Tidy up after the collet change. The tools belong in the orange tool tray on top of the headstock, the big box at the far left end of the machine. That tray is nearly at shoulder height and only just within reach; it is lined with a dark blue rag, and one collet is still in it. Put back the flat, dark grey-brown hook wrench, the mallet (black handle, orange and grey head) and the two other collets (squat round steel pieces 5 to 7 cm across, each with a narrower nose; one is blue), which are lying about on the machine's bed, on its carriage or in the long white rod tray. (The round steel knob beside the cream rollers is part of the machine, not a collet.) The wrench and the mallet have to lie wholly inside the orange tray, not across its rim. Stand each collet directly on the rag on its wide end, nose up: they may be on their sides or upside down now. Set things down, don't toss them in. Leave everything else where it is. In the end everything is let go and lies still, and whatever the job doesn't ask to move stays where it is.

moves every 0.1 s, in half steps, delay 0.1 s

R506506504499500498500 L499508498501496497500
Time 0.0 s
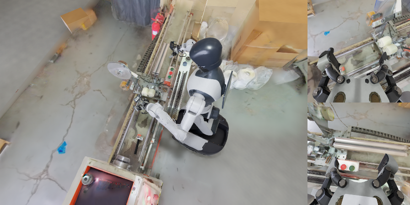C564 R540816552421560513515499599121e650825524 L465809398438558553564498577121e558819332

R513512509500500496500 L498518496500490496500
R531528522498500487500e544466525 L498540492501478493492e516492479
R547540530497502481500e559454533 L499556489501470488492e521490476
R568556546502504472494 L498582483500460482484
R577566551498502470494 L496594482502452481488
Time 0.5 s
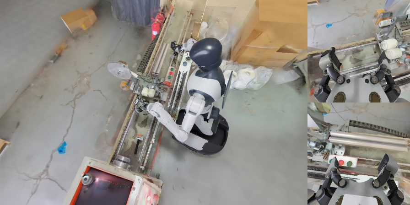C564 R549823557428569512515498599119e657819527 L463819394431563537542493591110e561820332

R584572556495502464493e553446525 L496608484504448478482
R588574559494502461500e552430537 L494614483504444478487e499514521
R593576561495502453495 L492614484504444478481e491516531
R592576559492502448500 L489612483504446480487
R589572556488502445495e501402560 L491612487507444479482
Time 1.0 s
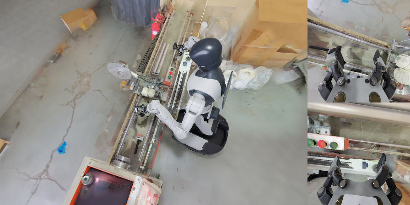C564 R571843571459591507516500599110e664805535 L460847388433575503488485598082e562825342

R588568559488502445500e491380567 L489612487507442479487
R593568565492502444494 L487610487506442477481e496540630
R593568565491502446500 L487610487506442477487e505540674
R591562566494502452494e448480526 L489610492511440477482
R577560560495502462500e448484522 L487608491510440475487
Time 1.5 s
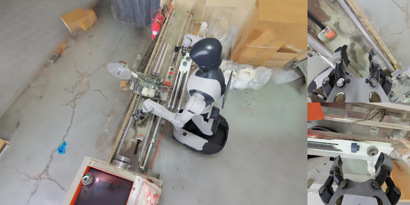C564 R594862584504600496517503598101e658788546 L457875382455586475437489577055e558831370

R580558561496502466495 L480606496508452480486e446456650
R580558561498502470500 L478604509510462484492e428438610
R561550546498502474500 L479596515508478489495
R550544533498502479500 L475584522506492495500
R530526523500500487500 L482558513
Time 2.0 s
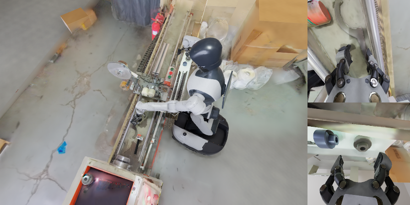C564 R612876597530595494518501598097e647789549 L450900382472591468417494555041e546822395

R518518513498502492500 L487536506
R507508505 L492516502e479480506
R504502503 L499504503e491490509
L501500506
L500500504
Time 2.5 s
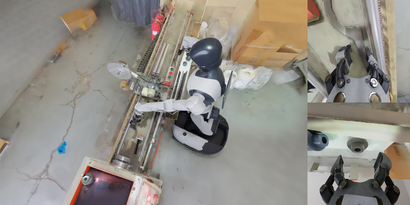C564 R615878598534594493519501598097e644791549 L449904382473591468417494555041e539817395

hold
hold
R497500499501504502500 L492512502497508499500
R496498497503508505500 L484524504496514500500
R495504494503518510500 L491528500497510499500
R496510491504524512500 L496528497
